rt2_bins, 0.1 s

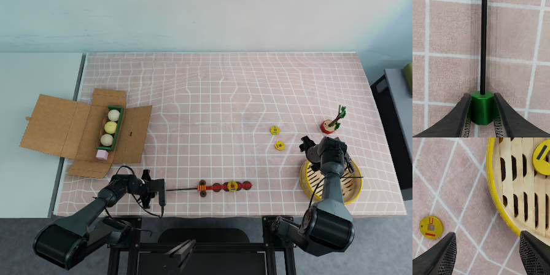R 259 -408 111, 14 -8 -99, -90 -42 -9, 55. L 146 192 22, 1 -21 -98, -100 -7 0, 19. Camera 6 -21 1016, 35 0 -94, 0 -100 0

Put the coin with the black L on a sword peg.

0 122 111 124 130 130 102 110 128 128 128 128 128 128 242
